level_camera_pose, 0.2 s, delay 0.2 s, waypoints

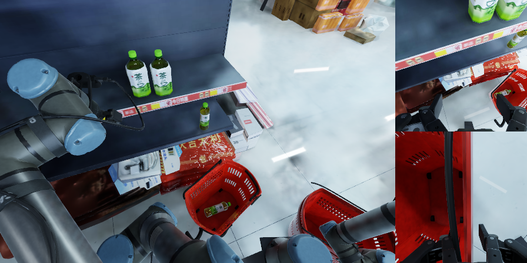R 772 1136 103, 10 99 13, -61 16 -78, 42. L -304 493 429, -1 89 45, 100 -1 3, 88. Camera 1517, 2 78 63, 100 -3 0
R693784276510599513439516422042 L424623357499589545600499503088

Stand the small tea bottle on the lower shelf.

R692774275510599513440516422042 L429633360501592540600500497088
